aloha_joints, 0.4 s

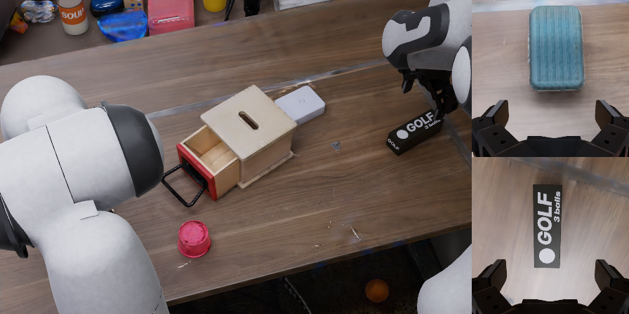R joints -5 13 -13 -128 5 141 6, 516 -423 140, 0 0 -100, -95 -30 0, 85. L joints 11 20 -4 -133 -19 172 -15, 593 333 98, 34 -3 -94, -8 -100 1, 85. Camera -278 229 1212, 58 -18 -80, -29 -96 0
[0.191, 0.353, -0.074, -2.314, -0.339, 3.001, -0.258, 1.00, -0.093, 0.218, -0.232, -2.238, 0.084, 2.452, 0.100, 1.00]

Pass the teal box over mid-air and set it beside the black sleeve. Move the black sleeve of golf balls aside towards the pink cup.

[0.181, 0.417, -0.084, -2.306, -0.358, 3.062, -0.265, 1.00, -0.103, 0.259, -0.226, -2.232, 0.100, 2.483, 0.084, 1.00]
